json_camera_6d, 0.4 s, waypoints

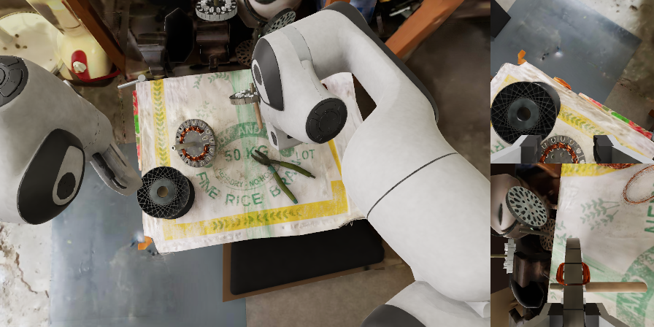R 40 -153 674, -28 -33 90, 22 89 39, 14. L -251 -19 561, 0 22 98, -62 -76 17, 41. Camera 753, 0 -21 -98
{"right": {"position": [0.040, -0.153, 0.674], "rotation": [0.935, -0.310, 0.173, 0.223, 0.893, 0.391], "gripper": 0.014}, "left": {"position": [-0.251, -0.019, 0.561], "rotation": [-0.781, 0.609, -0.140, -0.625, -0.762, 0.169], "gripper": 0.041}}

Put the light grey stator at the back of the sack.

{"right": {"position": [0.058, -0.161, 0.695], "rotation": [0.926, -0.370, 0.081, 0.309, 0.861, 0.403], "gripper": 0.000}, "left": {"position": [-0.251, -0.020, 0.561], "rotation": [-0.780, 0.610, -0.139, -0.626, -0.762, 0.168], "gripper": 0.044}}
